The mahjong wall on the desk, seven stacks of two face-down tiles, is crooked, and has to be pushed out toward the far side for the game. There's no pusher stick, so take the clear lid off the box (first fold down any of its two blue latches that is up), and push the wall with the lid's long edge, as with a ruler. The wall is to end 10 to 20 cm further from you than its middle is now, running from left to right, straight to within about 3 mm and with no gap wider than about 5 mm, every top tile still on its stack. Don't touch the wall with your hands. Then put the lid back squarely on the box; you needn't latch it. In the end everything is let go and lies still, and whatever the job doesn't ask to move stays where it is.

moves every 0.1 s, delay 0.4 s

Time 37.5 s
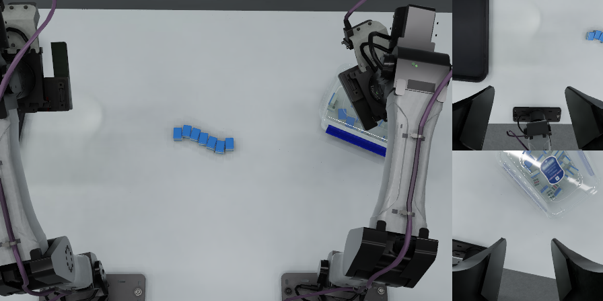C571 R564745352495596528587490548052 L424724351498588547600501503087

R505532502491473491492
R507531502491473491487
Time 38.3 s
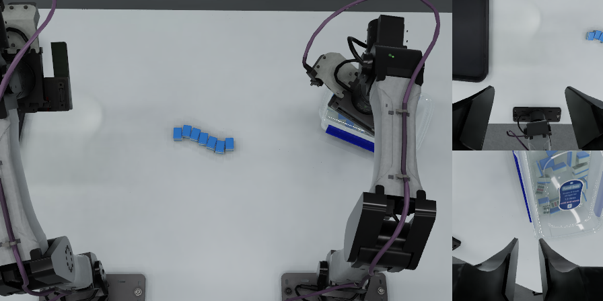C571 R566764353497599510553493585025 L424724351498588547600501503087

R503516498497495497500
R502513497497496497500
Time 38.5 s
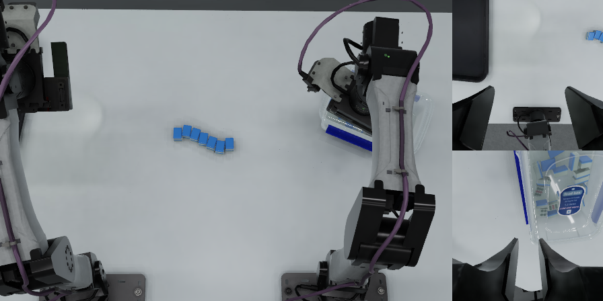C571 R566766353498600509549493587025 L424724351498588547600501503087

R502512497497497498500
R501512497497498498500
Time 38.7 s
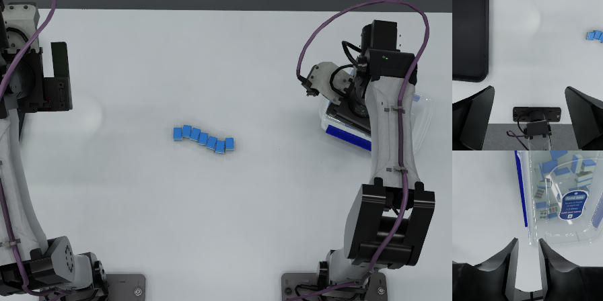C571 R566768354499600509546493588025 L424724351498588547600501503087

R501513496497498498500
R501512496497498498500
